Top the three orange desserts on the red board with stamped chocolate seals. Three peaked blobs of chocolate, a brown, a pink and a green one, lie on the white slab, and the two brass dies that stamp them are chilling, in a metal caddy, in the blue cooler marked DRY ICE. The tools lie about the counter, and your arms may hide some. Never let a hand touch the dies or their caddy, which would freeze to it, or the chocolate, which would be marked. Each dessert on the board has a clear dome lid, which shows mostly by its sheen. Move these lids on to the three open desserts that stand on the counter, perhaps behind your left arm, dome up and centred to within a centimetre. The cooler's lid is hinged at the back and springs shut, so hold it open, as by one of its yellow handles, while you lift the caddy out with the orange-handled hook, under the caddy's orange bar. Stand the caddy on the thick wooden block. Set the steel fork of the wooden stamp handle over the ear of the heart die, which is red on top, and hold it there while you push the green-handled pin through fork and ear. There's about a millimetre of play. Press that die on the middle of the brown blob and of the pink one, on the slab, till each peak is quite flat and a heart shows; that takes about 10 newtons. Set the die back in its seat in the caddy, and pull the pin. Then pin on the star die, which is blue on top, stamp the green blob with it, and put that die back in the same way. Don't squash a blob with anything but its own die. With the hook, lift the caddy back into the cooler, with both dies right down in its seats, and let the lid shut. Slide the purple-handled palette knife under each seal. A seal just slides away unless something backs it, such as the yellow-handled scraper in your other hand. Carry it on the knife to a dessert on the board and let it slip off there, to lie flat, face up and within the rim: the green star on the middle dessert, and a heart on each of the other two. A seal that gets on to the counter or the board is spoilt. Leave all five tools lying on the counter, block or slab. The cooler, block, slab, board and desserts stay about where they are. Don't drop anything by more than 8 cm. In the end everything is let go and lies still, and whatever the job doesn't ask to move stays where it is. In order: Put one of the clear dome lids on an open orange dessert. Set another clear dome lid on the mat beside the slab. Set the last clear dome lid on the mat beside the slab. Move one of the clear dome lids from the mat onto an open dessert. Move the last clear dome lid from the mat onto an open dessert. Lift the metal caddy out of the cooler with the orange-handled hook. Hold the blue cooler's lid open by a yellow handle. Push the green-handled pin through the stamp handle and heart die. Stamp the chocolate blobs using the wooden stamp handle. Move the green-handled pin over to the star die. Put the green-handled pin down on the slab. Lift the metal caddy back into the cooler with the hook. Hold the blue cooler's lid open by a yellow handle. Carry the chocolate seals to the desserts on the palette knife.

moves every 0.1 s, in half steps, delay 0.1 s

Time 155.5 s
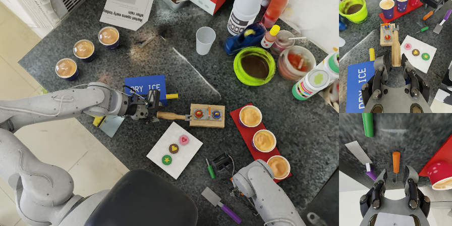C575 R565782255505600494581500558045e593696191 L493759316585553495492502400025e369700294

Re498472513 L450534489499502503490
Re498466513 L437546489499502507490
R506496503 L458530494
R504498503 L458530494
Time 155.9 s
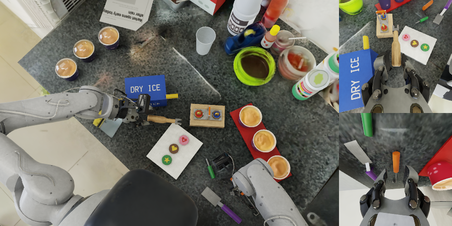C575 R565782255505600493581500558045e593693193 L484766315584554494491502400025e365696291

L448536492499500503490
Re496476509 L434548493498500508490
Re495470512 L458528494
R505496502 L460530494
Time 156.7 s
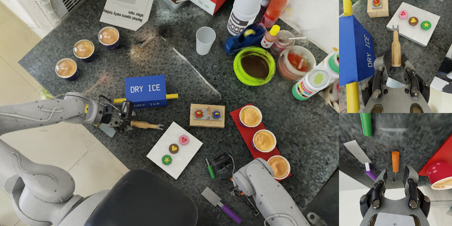C575 R565782255505600493581500558045e592688194 L467779312582557493490501400025e362692287

Re495474512 L488528500
R505498502 L496524497
L498520496
L498516496
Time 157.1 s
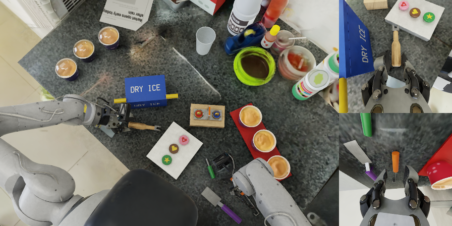C575 R565782255505600493581500558045e591686196 L464784312581558493491501400025e363693288

L497512499
Re497486506 L497510499
Re495482507 L499510498
L501512497
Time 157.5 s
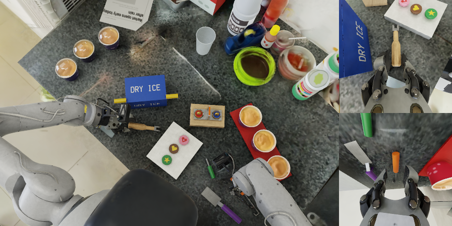C575 R565782255505600493581500558045e591685196 L464786312581558493491501400025e363694288

L501510497
L501506497498500501526
L499502498500500500526
L500500500500500500521
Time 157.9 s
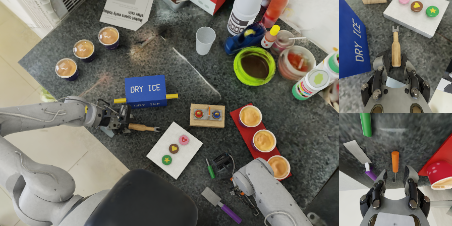C575 R565782255505600493581500558045e591683197 L464788312581558493491501400037e364696289

L499500498500500500505
hold
hold
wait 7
L494464501509500500490
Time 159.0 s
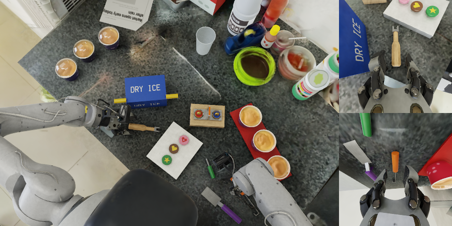C575 R565782255505600493581500558045e591683197 L464788312581558493491501400050e363694288

L489428504518500499490
L482438508530498500494
L476462511536498499500
L470480500534498500500
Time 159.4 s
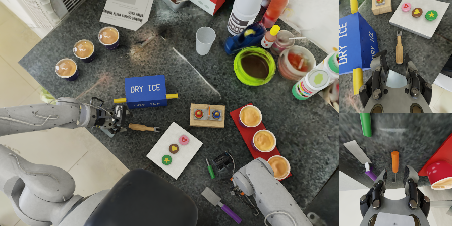C575 R565782255505600493581500558045e591683197 L461778314582558504492518402041e360685284

L469486501534498500500
L470488500534498500500
L471488502534498500500
L473488501534498500500
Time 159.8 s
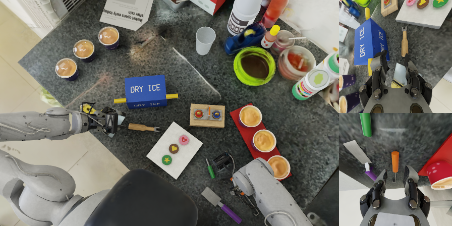C575 R565782255505600493581500558045e591683197 L455774316582553521494544410041e359678280

L473490506534496500500
L476494506534496500500
L477496508535498501500
L480498509535498501500
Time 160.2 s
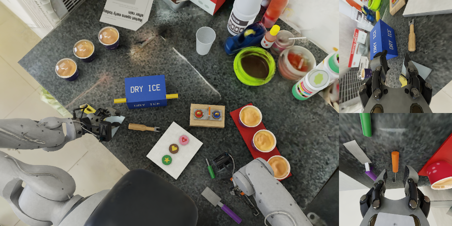C575 R565782255505600493581500558045e591683197 L450771318582544537497567426041e359675279

L482498512534498500500
L483502514534498500500
L484504516536496499500
L486506517534496500500
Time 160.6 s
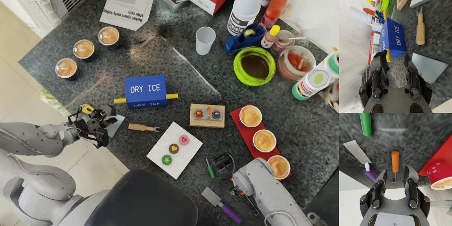C575 R565782255505600493581500558045e591683197 L447769321581531549498585448041e359678281

L487506518534498500500
L490504519531498499500
L491508516527496499500
L493506513522498499500
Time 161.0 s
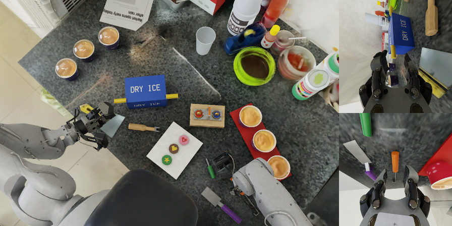C575 R565782255505600493581500558045e591683197 L444769324581518556500595470041e360685283

L499500510512500498500
L499494514514498497500
L499494514520498496500
L496494518522498495500
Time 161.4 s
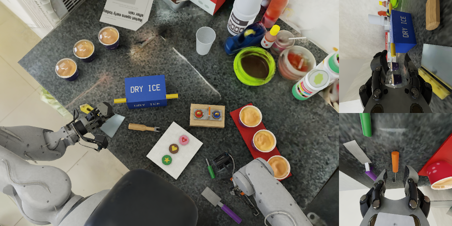C575 R565782255505600493581500558045e591683197 L443770325580513558499598479041e358690281

L495494521525496495500e477558451
L502496517520498496500e483550461
L508498511511498496500e493536479
L506496511
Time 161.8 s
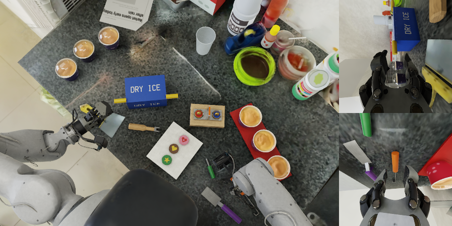C575 R565782255505600493581500558045e591683197 L442770327580506560500600490041e355696275

L501498506
hold
hold
L497500504
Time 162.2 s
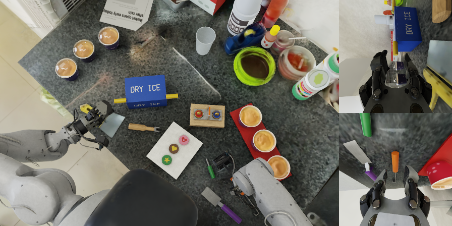C575 R565782255505600493581500558045e591683197 L443769328580505560501600491041e356697275

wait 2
L514500513501512497500
L529500523501522497500
R500516500 L532498528502524499500
R497528499 L528496526504520498500e494540473
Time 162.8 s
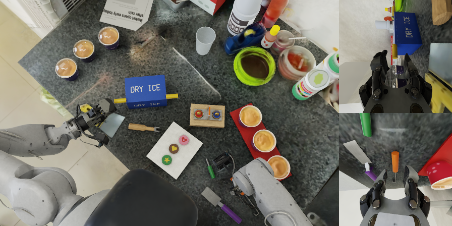C575 R565783256505600493581500558045e591684197 L446770330586504551501600490041e357699277

R498532496 L521496522504514498500e489548460
R498520496 L509492520
R499516498 L509492516504504498500
R499516498 L510498510502508499500
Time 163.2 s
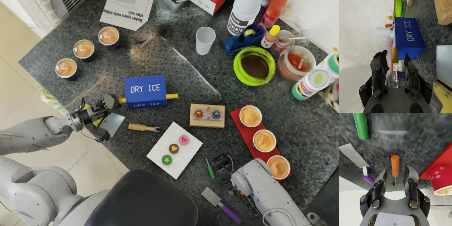C575 R565787256505600493581500558045e591685198 L450770333590503543501600491041e356706272

R499516498 L509498513500508500500e500534475
R499514498 L508498511500506500500e500536470
R499514498 L506492515503504496500
R499514498 L508496511501506497500
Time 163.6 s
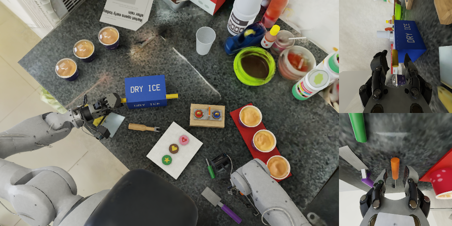C575 R565790256505600493581500558045e591687199 L452770334592503538500600491041e356711269

R499514498 L508498510502506499500
R499510498 L506498506e504520491
R499506498497500499460 L503500505500500500481e500516488
R499502498497500499460 L500496504499498498481
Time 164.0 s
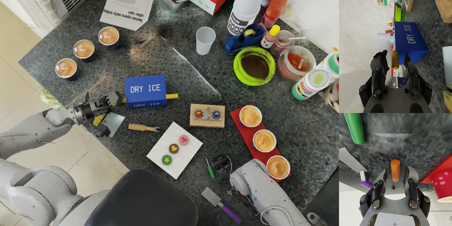C575 R565792256505600493581500558039e591687200 L453770335594503535500600492038e357714269

R499502498500500500467 L499498503500500500489
R499502498500500500480
R499502498500500500480
R501502497500500500480
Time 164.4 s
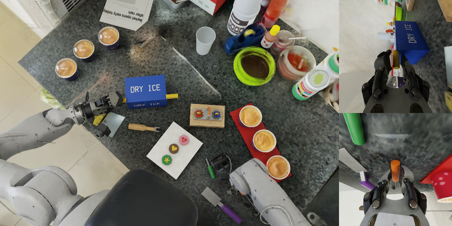C575 R565792256506600493581500558020e590687200 L453770336594502535501600492023e357714268

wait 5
R497472506505502502490 L501490502488500500500
R494442515512504505490 L500480504477500496500
R496426523516506505490 L503476501476502497500
R497428531526508506490 L502472504471502498500
R492432539534510509490 L501466506466500496500
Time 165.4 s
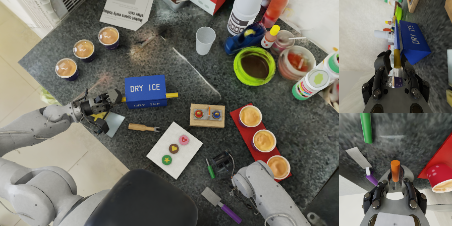C575 R564782258502600501583498556020e592684194 L453767337594507534502597475023e356708271

R494456526523508505490 L500478504478500498500
R494454526522508506490 L501478506480500497500
R491442537530510509490 L500474512468500495500
R496454530523508505490e504512461 L501476511479500495500
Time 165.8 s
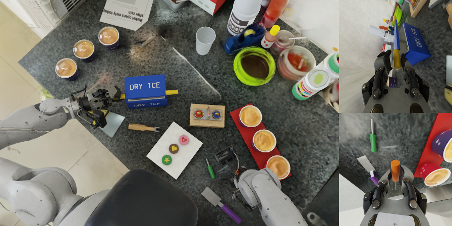C575 R562772264498598520587492549020e593684185 L453762338594513532503589455023e355702272

R495456528522508506490e503516464 L500476512482500496500
R488448536528510510490 L499476514469500497500
R491458530523506505490 L499476514479498495500
R491456530523506505490 L498478517481498494500
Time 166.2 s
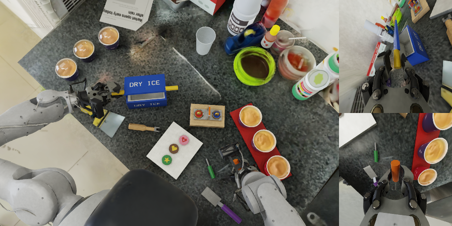C575 R560764270495593537590489542020e593686177 L453758341594517529505579439023e354701271

R488446541530510509490 L498480517470500496500
R491454534522508506490 L497480520480500497500
R491456534522508506490 L498482522480500497500
R487446546530510509490 L496484523471500498500
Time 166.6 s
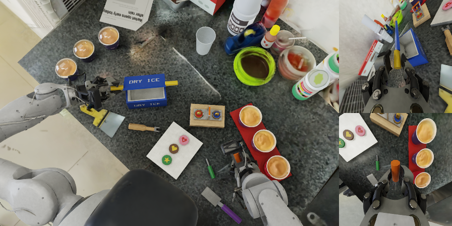C575 R558755277493585552593487534020e593687174 L453755344595519526507567426023e355700272

R488456536522506506490 L499482523478498498500
R489460534522506506490 L498484526478498498500e508482523
R487450546530510509490 L497486527471500498500e513476532
R487460535522506506490 L498490522478500498500
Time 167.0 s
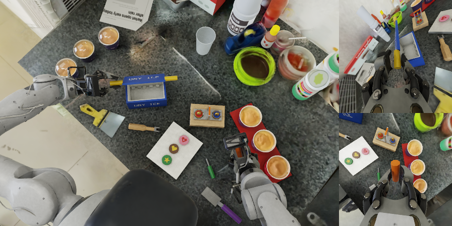C575 R556746286493573568596486525020e593687173 L452752348595522522508550414023e356697276

R484466538522506506490 L497492524477498496500
R482460555530510509490 L498492529467498498500
R484476536520506507490e502518517 L496496523479500500500
R480486538520506507490e502526524 L497496524480500497500
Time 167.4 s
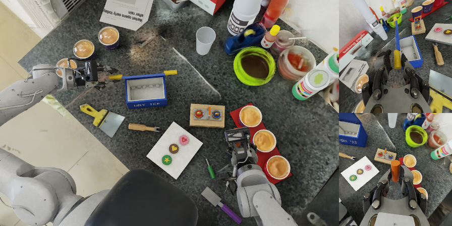C575 R554738295494559580598487517020e594689175 L452750352595524517509532406023e359694282

R480482559531510510490 L496498530466500496500
R480492538519504506490 L496500523479500500500
R481500540519504506490 L496504523479500500500
R481492561530510509490 L497504527467500498500
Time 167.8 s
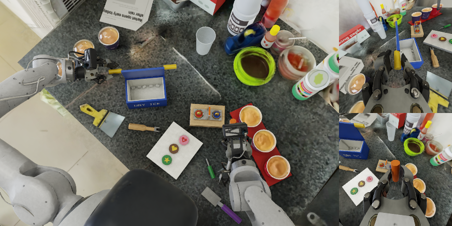C575 R551736304496544589599490509020e594694181 L451749357596524512509514401023e363690289

R481504540517506506490 L496506523479498500500
R479506537516504507490 L498506508
R485494547524506507490 L497506499
R479502546520506507490 L497506499
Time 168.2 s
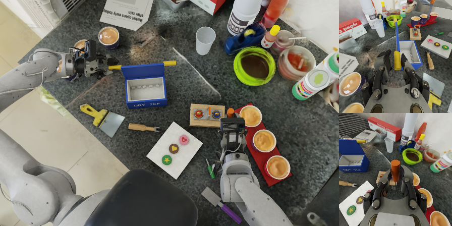C575 R549735313500528596600494502020e593699189 L451749360596525510510502401023e368688294

R485504527509504504490 L497506499
R487500523509502504490 L497504499
R493494524514504504490 L497504499
R490498524511504503490 L497504499
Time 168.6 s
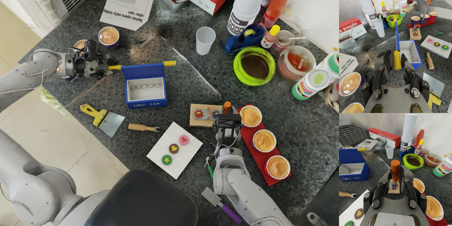C575 R546735319502519598600497498020e591705196 L451749360596525510510502401023e368688294

R490498519508502502490 L497504499
R492496518508502502490e492526511 L498504501
R495496516506502503490e491524509
R495498512505502504490
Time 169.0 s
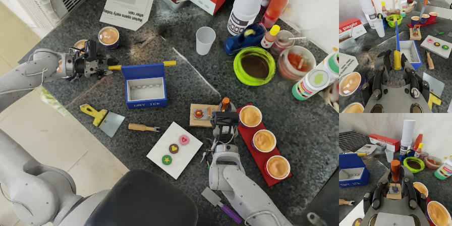C575 R545735323504513599600499496020e590709199 L451749360596525510510502401023e368688294

R495496512505502502490
R496496514507502501490
R495496512
R497496506
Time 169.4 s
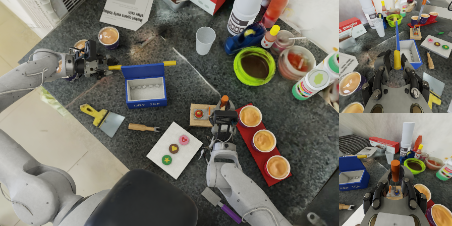C575 R545736325505510599600500495020e589712201 L451749360596525510510502401023e368688294

R497494504
R499494503
R501494502
R501494502
hold
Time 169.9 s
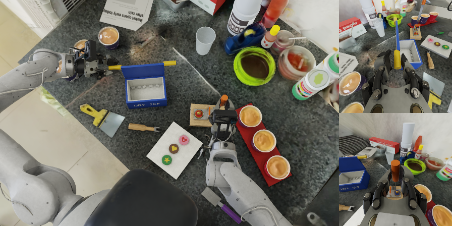C575 R544735325505509599600500495020e588712201 L451750360596525510510502401023e368688294

hold
R502528499498498501490
R502558499496496502490
R504562498
R501542497
R487518501
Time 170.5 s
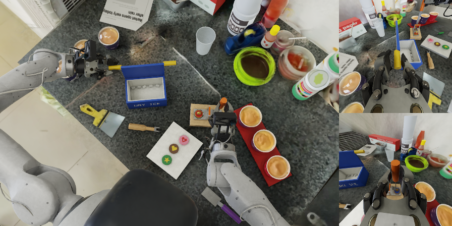C575 R545743325504510599600501496020e588715201 L451750360596525510510502401023e368688294

R475508500
R469502501
R469500501
R478490501e494510506
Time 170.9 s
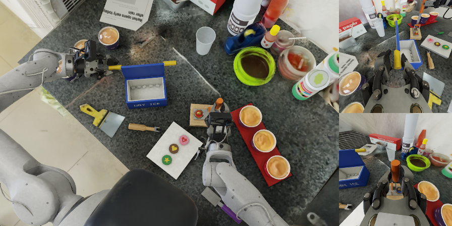C575 R541745325504511599600501496020e586717203 L451750360596525510510502401023e368688294

R488478500e499504498
R497464499
R502456499
R502434499
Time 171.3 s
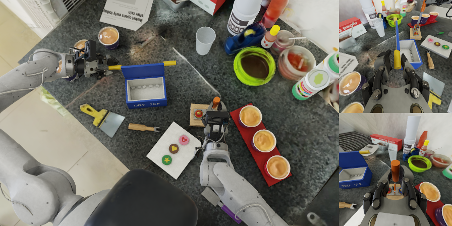C575 R539741325503512599600501497020e586716204 L451750360596525510510502401023e368688294

R501414502
R501402502
R501402502
R501436502e504488498
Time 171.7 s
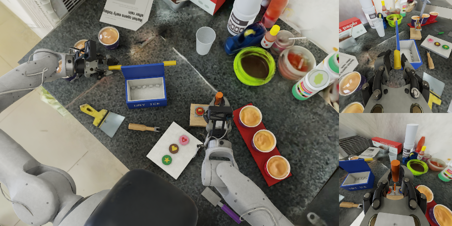C575 R539727325503513599600501496020e588710203 L451750360596525510510502401023e368688294

R501468502e501504497
hold
hold
R500496500
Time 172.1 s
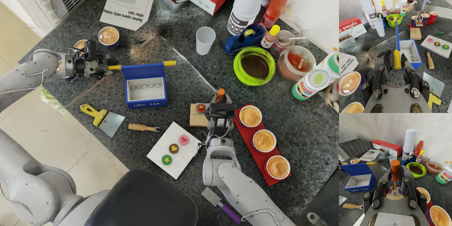C575 R539722325504511599600501496020e588709204 L451750360596525510510502401023e368688294

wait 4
R471496509
R442498518500496500490
R434500520500494500490
R438502520500496500490
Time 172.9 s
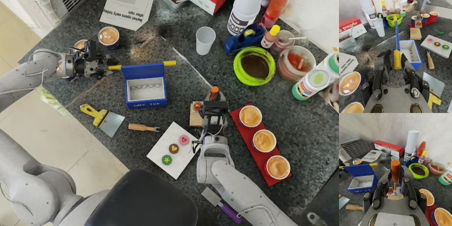C575 R533721328503511599600501497020e586710208 L451750360596525510510502401023e368688294

R431504524500494500490
R435504520500494500490
R437504519498496501490e468520541
R432504521498496501490e462522546
